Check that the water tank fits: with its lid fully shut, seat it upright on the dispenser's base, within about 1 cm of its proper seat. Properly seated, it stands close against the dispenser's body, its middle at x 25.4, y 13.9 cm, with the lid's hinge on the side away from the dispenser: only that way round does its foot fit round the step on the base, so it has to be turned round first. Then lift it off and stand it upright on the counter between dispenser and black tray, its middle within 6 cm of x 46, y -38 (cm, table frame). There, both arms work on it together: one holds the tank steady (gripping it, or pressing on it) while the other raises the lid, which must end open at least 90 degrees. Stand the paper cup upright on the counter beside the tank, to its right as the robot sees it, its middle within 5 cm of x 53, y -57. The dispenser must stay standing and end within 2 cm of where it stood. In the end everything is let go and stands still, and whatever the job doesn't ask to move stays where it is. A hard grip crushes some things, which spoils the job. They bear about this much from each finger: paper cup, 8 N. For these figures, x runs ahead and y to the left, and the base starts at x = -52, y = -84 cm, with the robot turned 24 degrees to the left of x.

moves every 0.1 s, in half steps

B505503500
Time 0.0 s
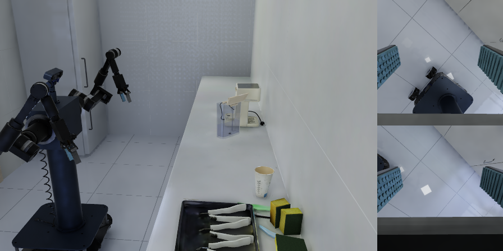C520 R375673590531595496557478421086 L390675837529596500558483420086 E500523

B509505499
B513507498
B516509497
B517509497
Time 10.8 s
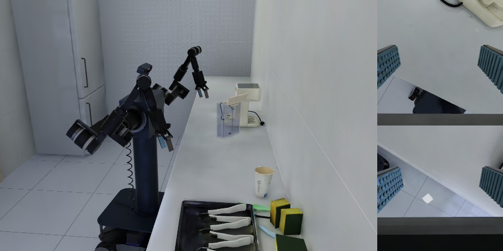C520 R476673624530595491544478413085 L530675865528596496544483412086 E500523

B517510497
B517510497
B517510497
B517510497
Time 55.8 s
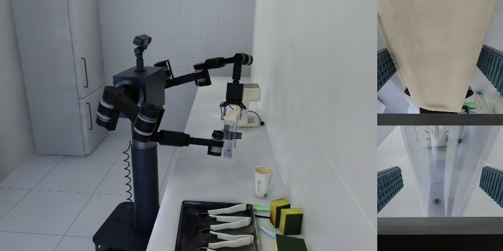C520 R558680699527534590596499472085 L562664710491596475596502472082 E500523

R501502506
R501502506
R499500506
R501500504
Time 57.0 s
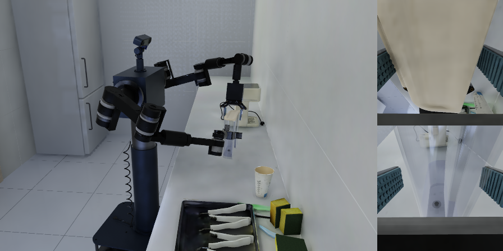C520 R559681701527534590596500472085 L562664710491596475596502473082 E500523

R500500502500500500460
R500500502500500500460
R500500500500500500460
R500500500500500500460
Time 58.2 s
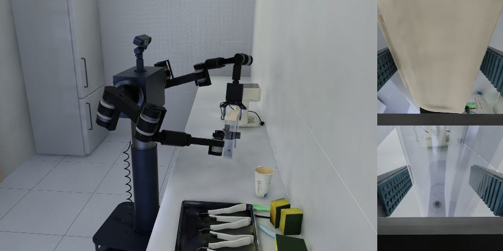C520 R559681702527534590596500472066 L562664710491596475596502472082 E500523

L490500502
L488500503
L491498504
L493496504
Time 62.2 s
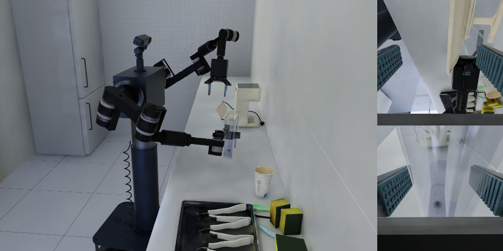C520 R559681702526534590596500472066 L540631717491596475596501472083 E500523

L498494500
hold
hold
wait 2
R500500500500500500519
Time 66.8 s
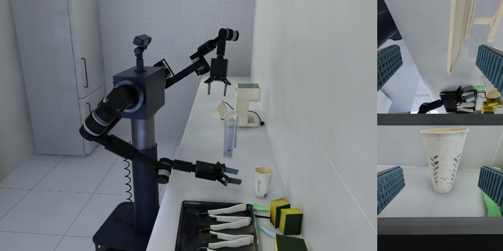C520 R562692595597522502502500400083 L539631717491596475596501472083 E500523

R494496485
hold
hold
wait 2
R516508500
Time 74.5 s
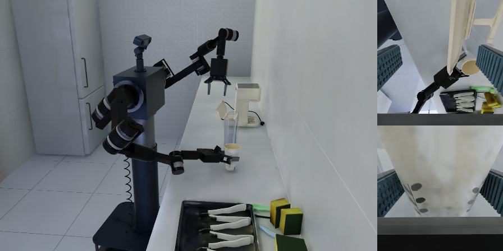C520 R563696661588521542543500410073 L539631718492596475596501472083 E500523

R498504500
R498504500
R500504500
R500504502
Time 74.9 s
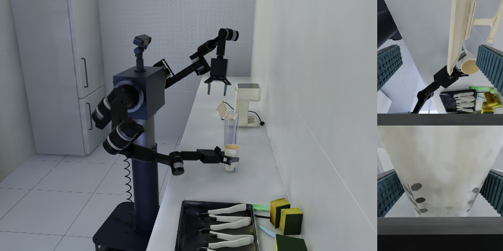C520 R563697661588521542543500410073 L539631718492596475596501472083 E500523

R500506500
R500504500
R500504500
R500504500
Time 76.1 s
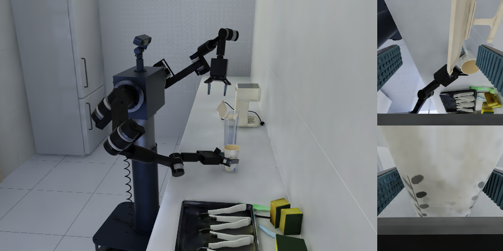C520 R563699661588521542543500410082 L539631718492596475596501473083 E500523

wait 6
R488498495
R479498491
R476500487
R474500488
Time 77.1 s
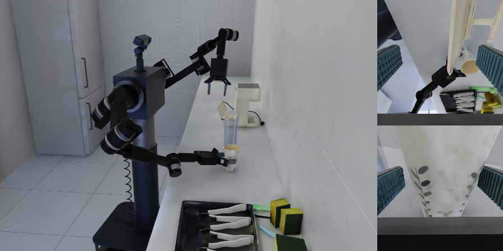C520 R559698659588521542543500410082 L539631718492596475596501473083 E500523

R474500486
R476500485
R476498487
R474498488
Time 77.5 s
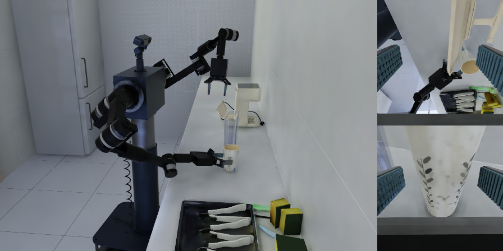C520 R553698656588521542543500410082 L539631718492596475596501473083 E500523

R476498487
R478500487
R486500491
R486492493
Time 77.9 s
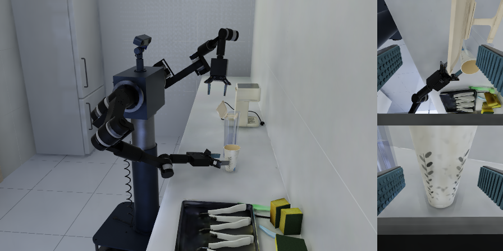C520 R549698654588521542543500410082 L539631718492596475596501473083 E500523

R482486492
R479484489
R481484488
R487490491
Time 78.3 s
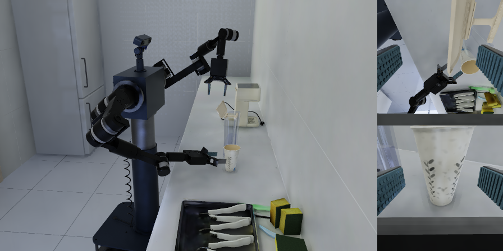C520 R545695653588521542543500410082 L539631718492596475596501473083 E500523

R490486494
R491478496
R492478494
R495488495
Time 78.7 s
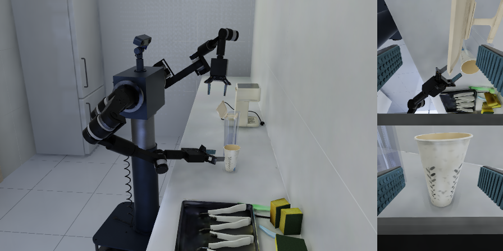C520 R543691652588521542543500410082 L539631718492596475596501473083 E500523

R500496498
hold
hold
hold
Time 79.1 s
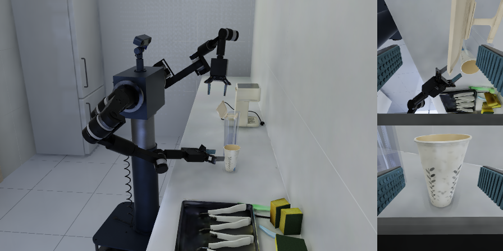C520 R543691651588521542543500410082 L539631718492596475596501473083 E500523

hold
hold
hold
hold
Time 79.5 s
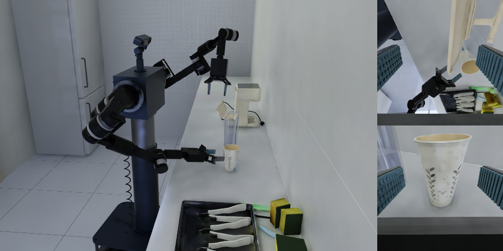C520 R543691651588521542543500410082 L539631718492596475596501473083 E500523

hold
hold
hold
hold
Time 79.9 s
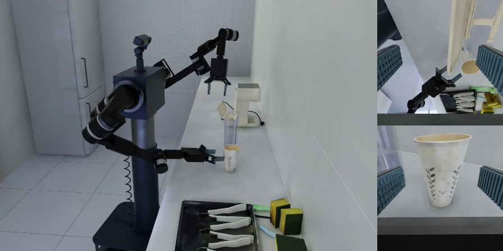C520 R543691651588521542543500410082 L539631718492596475596501473083 E500523

done
